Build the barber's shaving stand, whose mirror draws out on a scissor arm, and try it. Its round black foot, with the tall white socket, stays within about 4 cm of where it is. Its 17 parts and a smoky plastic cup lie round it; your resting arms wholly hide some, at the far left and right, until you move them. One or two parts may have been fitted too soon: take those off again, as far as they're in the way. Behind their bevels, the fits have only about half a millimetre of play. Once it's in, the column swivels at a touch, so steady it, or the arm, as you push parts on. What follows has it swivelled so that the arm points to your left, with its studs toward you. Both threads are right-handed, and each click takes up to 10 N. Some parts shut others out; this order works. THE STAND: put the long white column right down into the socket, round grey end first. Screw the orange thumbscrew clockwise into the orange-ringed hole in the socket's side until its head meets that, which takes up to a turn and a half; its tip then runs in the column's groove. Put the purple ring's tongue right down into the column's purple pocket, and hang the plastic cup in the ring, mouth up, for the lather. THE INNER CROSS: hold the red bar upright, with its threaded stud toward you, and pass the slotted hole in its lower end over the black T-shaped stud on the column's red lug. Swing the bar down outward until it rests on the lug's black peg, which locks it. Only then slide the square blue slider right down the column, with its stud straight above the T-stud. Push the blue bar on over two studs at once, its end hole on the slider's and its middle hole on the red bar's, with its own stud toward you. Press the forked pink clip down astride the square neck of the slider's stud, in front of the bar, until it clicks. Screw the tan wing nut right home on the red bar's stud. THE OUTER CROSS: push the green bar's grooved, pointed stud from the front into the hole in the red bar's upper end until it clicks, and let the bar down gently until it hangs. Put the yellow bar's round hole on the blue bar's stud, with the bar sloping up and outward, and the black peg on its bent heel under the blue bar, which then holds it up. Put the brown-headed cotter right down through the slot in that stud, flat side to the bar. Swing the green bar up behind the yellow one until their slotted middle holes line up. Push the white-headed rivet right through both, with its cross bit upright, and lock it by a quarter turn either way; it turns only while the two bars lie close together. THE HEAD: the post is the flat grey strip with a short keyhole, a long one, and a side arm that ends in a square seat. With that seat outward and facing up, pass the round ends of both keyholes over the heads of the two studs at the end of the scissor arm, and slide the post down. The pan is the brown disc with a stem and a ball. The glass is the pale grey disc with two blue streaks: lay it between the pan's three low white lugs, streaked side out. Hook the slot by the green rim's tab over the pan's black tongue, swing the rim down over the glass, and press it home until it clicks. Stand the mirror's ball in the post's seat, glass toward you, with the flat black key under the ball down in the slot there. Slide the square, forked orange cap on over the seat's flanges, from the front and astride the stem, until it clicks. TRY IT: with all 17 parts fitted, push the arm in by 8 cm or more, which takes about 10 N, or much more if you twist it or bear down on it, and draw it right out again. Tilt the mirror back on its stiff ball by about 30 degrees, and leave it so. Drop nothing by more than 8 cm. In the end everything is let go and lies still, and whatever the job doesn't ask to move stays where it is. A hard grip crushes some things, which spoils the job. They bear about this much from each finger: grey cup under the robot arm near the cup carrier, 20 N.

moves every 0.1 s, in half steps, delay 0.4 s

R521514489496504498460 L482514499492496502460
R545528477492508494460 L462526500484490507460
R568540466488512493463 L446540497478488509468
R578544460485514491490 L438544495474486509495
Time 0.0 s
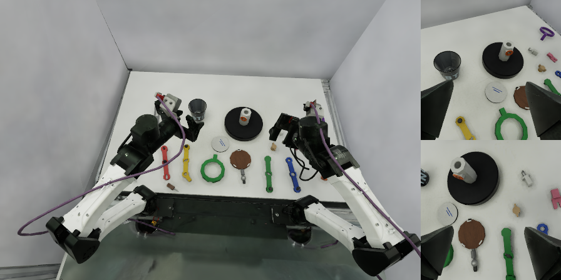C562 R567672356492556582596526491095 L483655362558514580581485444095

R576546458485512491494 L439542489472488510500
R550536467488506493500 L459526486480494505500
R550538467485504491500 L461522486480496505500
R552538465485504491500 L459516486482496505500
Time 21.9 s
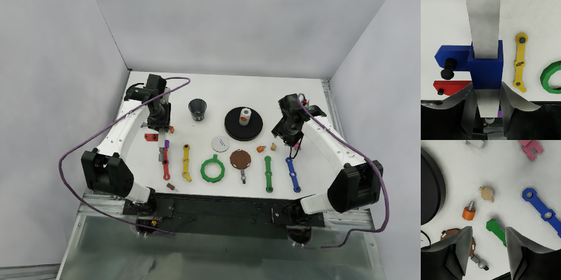C562 R576697363520592535578506438045 L453687369501594534600500497028

R562386491521432489500 L618380578566486490490
R560386491523430489500 L621380579567486488490
R532414492518442493500 L584400567555484487490
R506440496516456497500 L570404562553484485490
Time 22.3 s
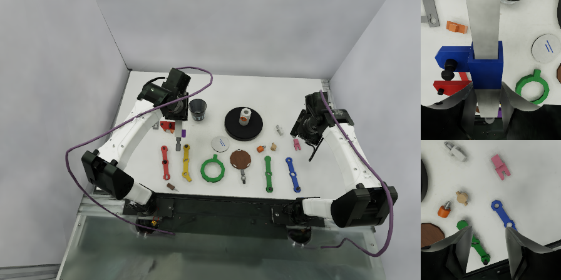C562 R591686359519589542590501457045 L471673374503584555600501494028

R482462499512466499500 L561406559551484483490
R478470501512476503500 L573400560555486483490
R480468503514482503500 L571408550549490481490
R482468505514486503500 L579412550549492481490
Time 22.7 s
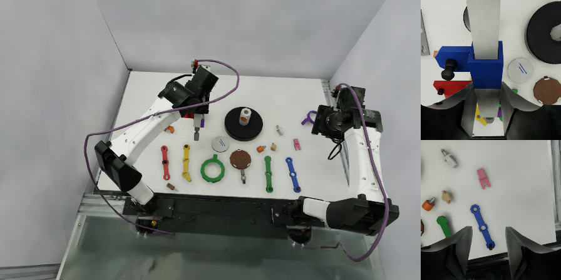C562 R603675357515585550597498476045 L489665380504572570600503491028

R484468505514488503500 L577412552551492481490
R490474507512492503500 L587408557557492481490
R494486506506496502500 L573412548549494479490
R498498504 L575416548551494479490
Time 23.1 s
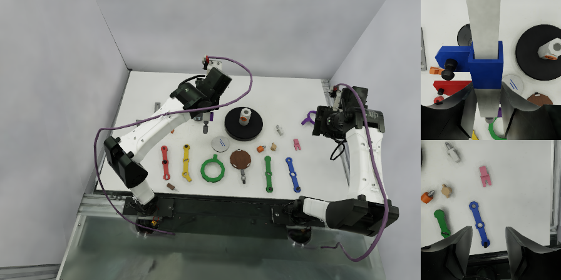C562 R602674357510585551599497484045 L497661385503562579600505492028

R500502504 L575416550553492479490
R504502504 L569416546551492479490
R502502504 L581432544551494481490
R502502504 L582444541551496481490
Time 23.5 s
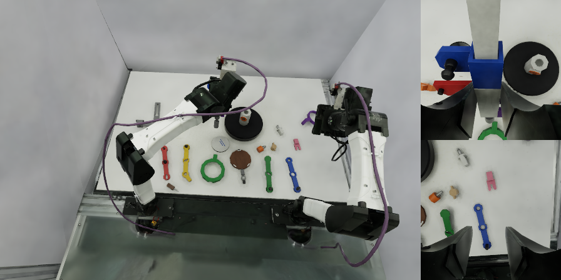C562 R600670357507583556599499489045 L508659389504551586599506491028

R502504504 L581454544551494481490
R504504502 L580468540551494483490
R504502502 L574470536547494481490
L566466530545494479490
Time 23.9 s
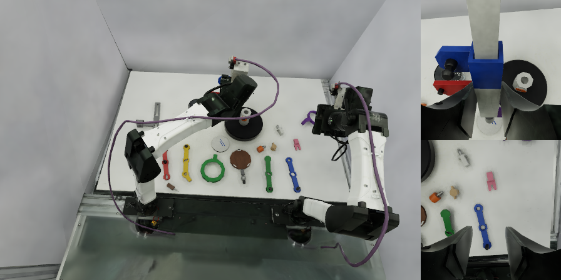C562 R600670357506582556599500489045 L517657393506539592599506491028

L556462527541496478490
L547458523539496476490
L537464518535496476490
L531468512531496476490
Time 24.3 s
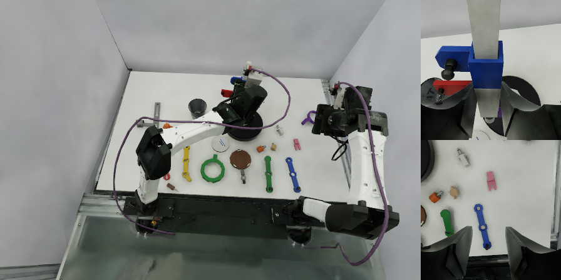C562 R600670357506583556599500489045 L530663399508523597599510490028

L524472507525496477490
L518462503521496477490
L512460501519496477490
L508466500515498479490
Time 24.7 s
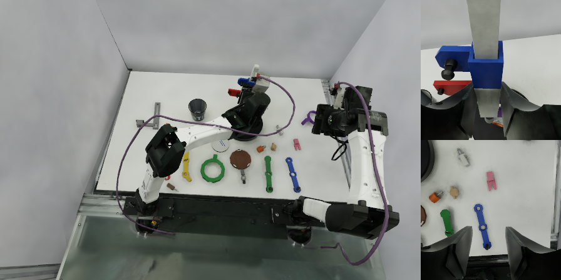C562 R600670357506583556599500489045 L537667402509512599599511490028

L506474498513498481490
L508478498511498481490
L508484498511498483490
L508490498509498485490
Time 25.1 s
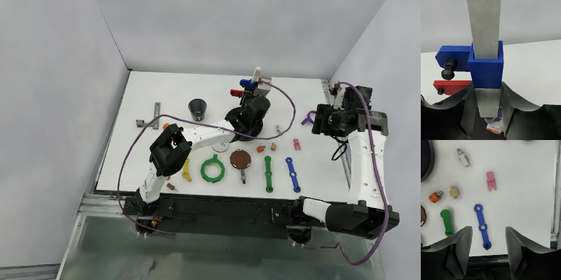C562 R600670357506583556599500489045 L539668403508507599599509491028

L510492497509500485490
L510492497507500488490
L510492497505500488490
L510492497505500490490
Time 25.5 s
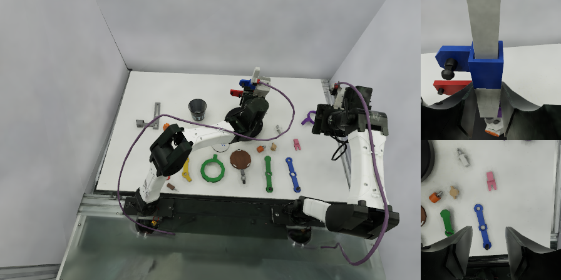C562 R600670357506583556599500489045 L539668403507505600599507492028

L510492497505500490490
L510490497505500490490
L508492498504500492490
L506492496504502492490
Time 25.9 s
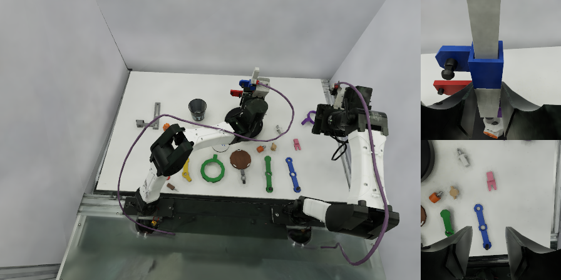C562 R600670357506583556599500489045 L539668403507503600600506493028

L504492498502502494490
L504492498
L502492498
L502492498
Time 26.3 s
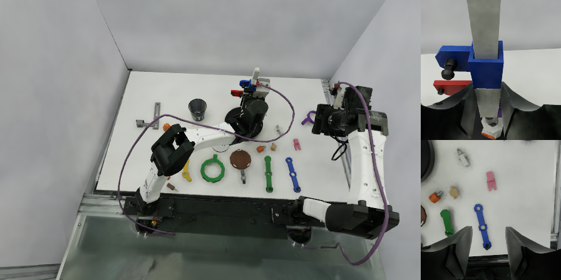C562 R600670357506583556599500489045 L539668403507502600600504493028

L502492498
L502492500
L500492500
L500492500
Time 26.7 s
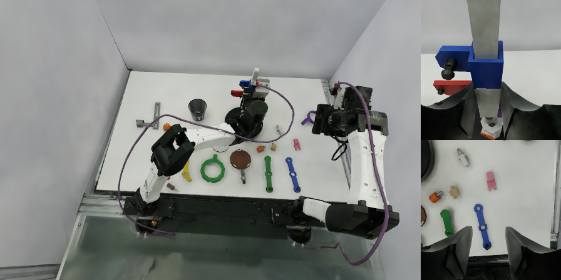C562 R600670357506583556599500489045 L539668403506501600600503494028

L500492500
L498492502
L498492502
L498490502
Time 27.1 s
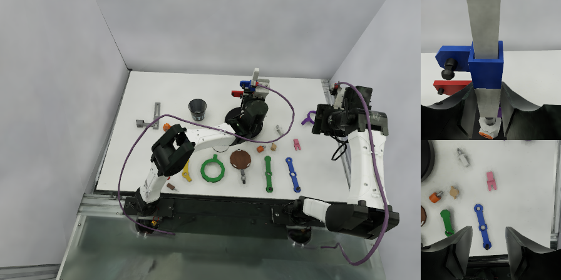C562 R600670357506583556599500489045 L540668403507501600600502493028

L498490500
L498490502
L498490502
L498490502
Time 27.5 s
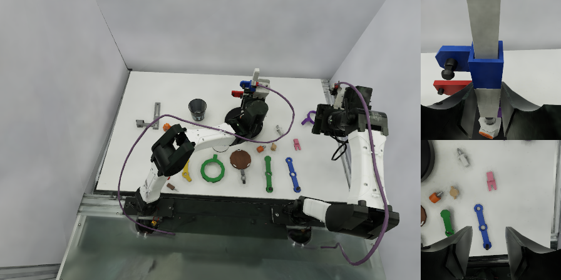C562 R600670357506583556599500489045 L540669403507502600600502493028

L498490502
L498490500
L498492500
L500494500
L500498498
L500502498504500498490
L500510498
L498518498
L498530498
L498542498
L498544498
L500552500
L500560500496498506490
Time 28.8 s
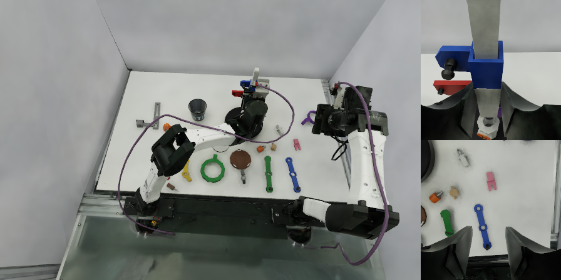C562 R600670357506583556599500489045 L540668403507500600600500493028

L500568500496498508490
L500576500494498508490
L500584500495498510490
L502592500493498510490
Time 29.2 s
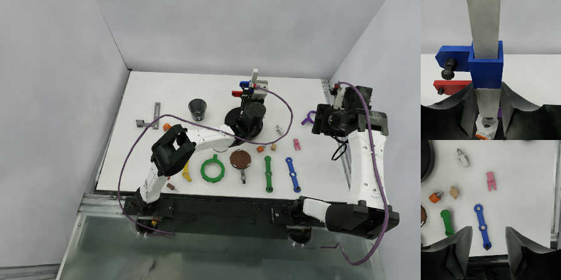C562 R600670357506583556599500489045 L540668403507498600600497493028

L502598500493500512490
L504600500491500515490
L504606502491502517490
L506612502487502519490
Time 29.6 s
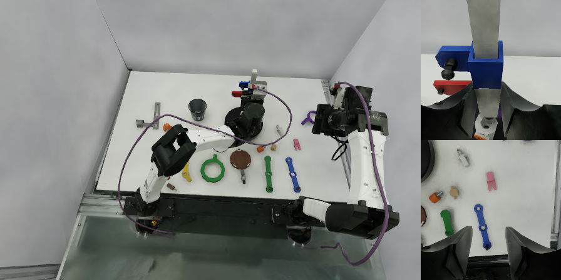C562 R600670357506583556599500489045 L539668402507496600600495493028

L506618502487502521490
L508620502485502521490
L508620502485504521490
L508620502485504523490
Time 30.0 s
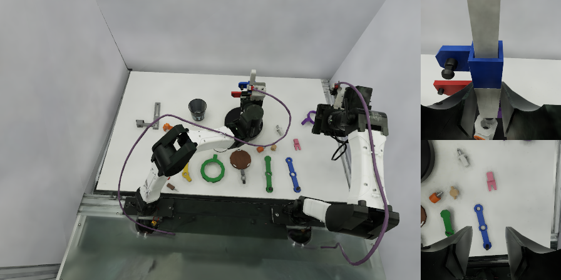C562 R600670357506583556599500489045 L539668402506494600600494494028

L508620500483504523490
L510620499483504523490
L510620499483504523490
L508620502483504523490
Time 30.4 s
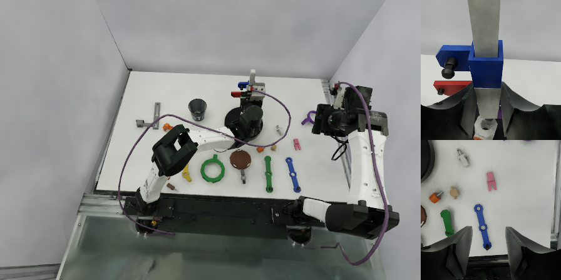C562 R600670357506583556599500489045 L539668402505493600600493495028

L508618502483504523490
L510618501483504525490
L510618499481504525490
L510618499481506525490
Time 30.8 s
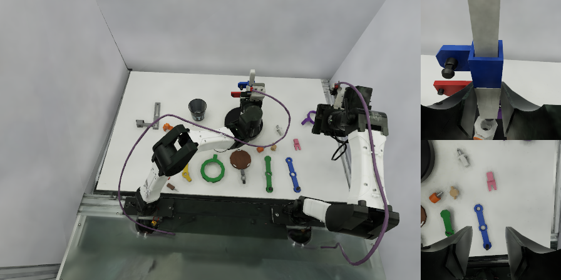C562 R600670357506583556599500489045 L539668402504493600600492495028

L510614499481504525490
L510608499483504525490
L510600499483504523490
L510590499483504523490
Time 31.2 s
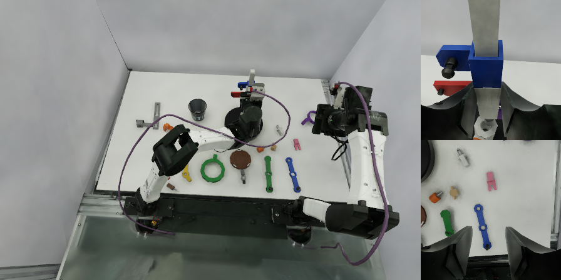C562 R600670357506583556599500489045 L538668402504492600600492495028

L510582499485504523490
L510574499485504523490
L510564499487504523490
L510556499487504523490
L510548497487504523490
L510540497489504521490
L510530497489504521490
L508522498491502519490
L508514498493502518490
L506506496493502516490
L504496496495502514490
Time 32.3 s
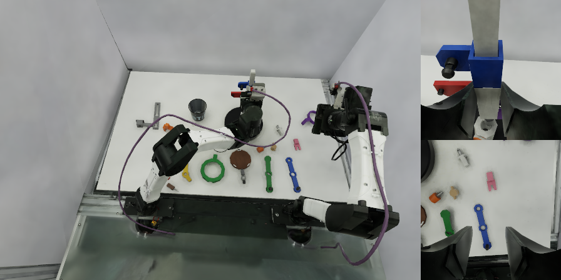C562 R600670357506583556599500489045 L539668402505493600600493495028

L504488496497500512490
L502488494497500512490
L500488494499500510490
L500488494498500508490
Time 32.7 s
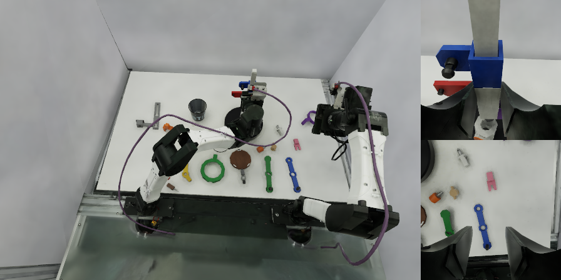C562 R600670357506583556599500489045 L539668403506494600600495494028

L500490494498500508490
L500488494498500508490
L500488494498500508490
L500490494500500508490
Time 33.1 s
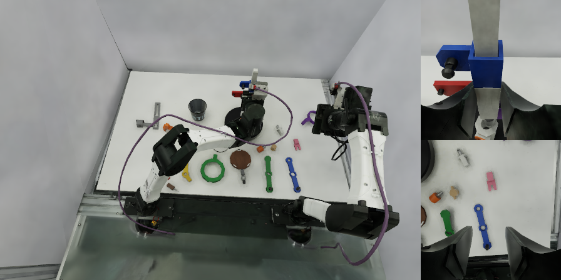C562 R600670357506583556599500489045 L540668403506495600600497493028

L498490494
L496490496
L496490498
L496482500504498494490
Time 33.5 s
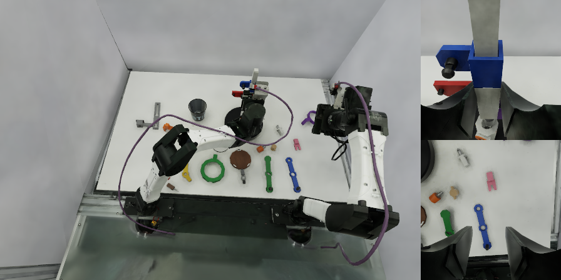C562 R600670357506583556599500489045 L540668403507496600600499493028

L496482500504498494490
L496482500504498494490
L496484500504498494490
L496484500504498494490
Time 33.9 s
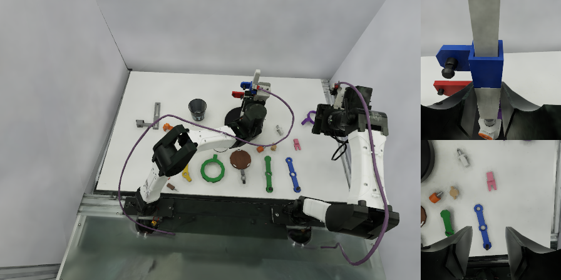C562 R600670357506583556599500489045 L540669402507498600600503493028

L498484500502498494490
L498486500502500494490
L500488500502500494490
L500490500502500494490
L502496502
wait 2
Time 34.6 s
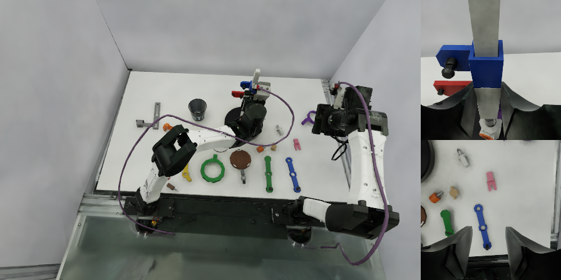C562 R600670357506583556599500489045 L540668402507497600600503493028

hold
hold
hold
L502506502
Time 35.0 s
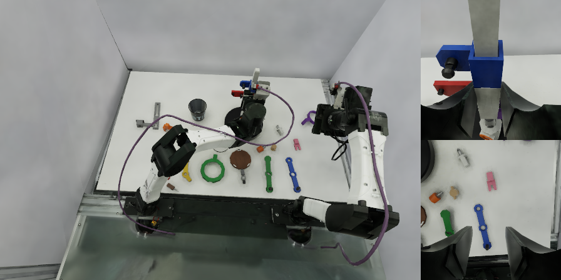C562 R600670357506583556599500489045 L540667402506496600600502494028

L504510502
L504516502
L504522502
L504524502
L504526502
L502528500
